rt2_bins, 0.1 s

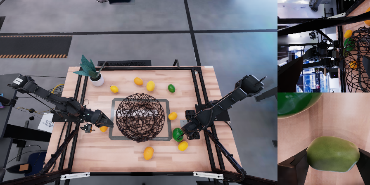R -100 -321 32, 1 -2 -100, 100 0 1, 55. L -127 153 247, -35 -92 -18, 4 18 -98, 79. Camera -253 14 919, 41 0 -91, 0 -100 0

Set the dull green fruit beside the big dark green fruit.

0 129 127 128 128 128 128 207 128 128 128 128 128 128 1
